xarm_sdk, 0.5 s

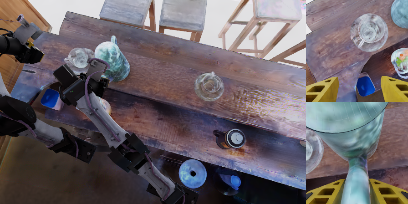R 297 211 294, 60 4 -80, 3 -100 -3, 26. L 282 460 374, 40 -12 -91, -29 -96 0, 51. Camera 117 -99 1121, 21 9 -97, 40 -91 0
right.set_servo_cartesian([297.4, 210.5, 293.6, -177.7, -37.2, 0.1])
right.set_gripper_position(237)
left.set_servo_cartesian([282.4, 459.8, 374.4, 179.8, -24.8, -16.8])
left.set_gripper_position(460)

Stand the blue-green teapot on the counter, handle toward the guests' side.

right.set_servo_cartesian([302.2, 206.5, 289.7, -178.5, -37.6, -2.3])
right.set_gripper_position(0)
left.set_gripper_position(463)
